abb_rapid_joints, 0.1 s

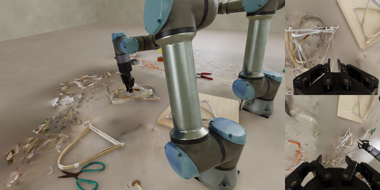R joints 65 -81 90 -104 -55 -39, 637 -282 313, 29 50 -82, -35 85 39, 87. L joints 69 -67 92 -109 -96 -93, 583 191 114, -16 -5 -99, -95 29 14, 28. Camera -107 822 594, 60 -64 -48, -73 -68 0
T_ROB_R: MoveAbsJ [65.4,-81.0,90.3,-104.4,-55.5,-38.8], vmax, fine, tool0;
T_ROB_R: g_MoveTo 87.3;
T_ROB_L: MoveAbsJ [68.8,-67.0,92.4,-108.8,-96.4,-93.2], vmax, fine, tool0;
T_ROB_L: g_MoveTo 28.2;

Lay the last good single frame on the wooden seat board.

T_ROB_L: MoveAbsJ [68.3,-65.7,95.5,-113.3,-96.5,-94.0], vmax, fine, tool0;
